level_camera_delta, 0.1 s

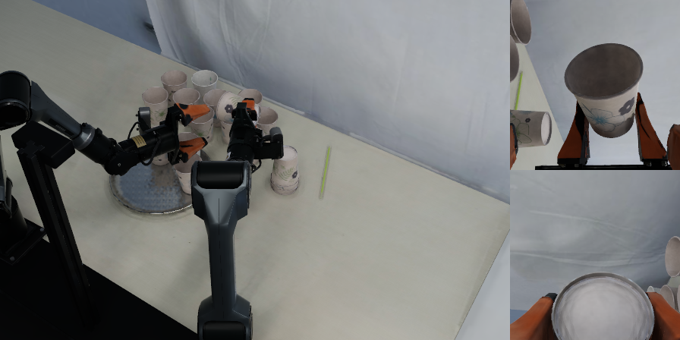R -10 1000 1129, 15 1 99, 7 100 -3, 55. L -120 1010 1097, 84 6 53, 9 -100 -3, 96. Camera 1215, 0 72 69, 100 0 0

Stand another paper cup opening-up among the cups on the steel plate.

R494508498502501509490 L505493502495497491501
